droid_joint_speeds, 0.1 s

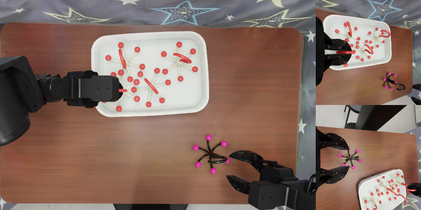R joints 24 -103 47 -144 -21 15 -1, 86 -226 169, 5 46 -89, 99 -11 0, 51. L joints -55 59 -89 -125 29 43 -27, 296 95 158, -1 -47 -88, -100 1 0, 6. Camera 281 -3 867, -4 -2 -100, 0 -100 2

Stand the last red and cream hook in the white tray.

[0.00, 0.00, 0.00, 0.00, 0.00, 0.00, 0.00, 0.52, 0.10, -0.09, -0.07, 0.21, -0.10, -0.16, 0.05, 1.00]
